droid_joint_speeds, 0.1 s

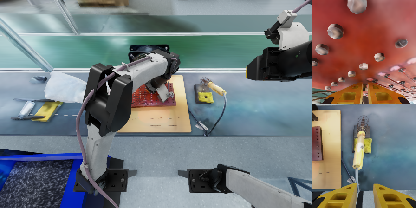R joints -13 77 99 -82 -6 -10, 281 -278 314, 51 -1 -86, -2 -100 0, 17. L joints -34 131 111 -67 -26 102, 421 37 63, 28 34 -90, -72 70 4, 4. Camera 45 4 550, 50 1 -87, 1 -100 -1

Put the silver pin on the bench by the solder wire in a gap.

[0.00, 0.00, 0.00, 0.00, 0.00, 0.00, 0.81, 0.00, 0.00, 0.00, 0.00, 0.00, 0.00, 1.00]
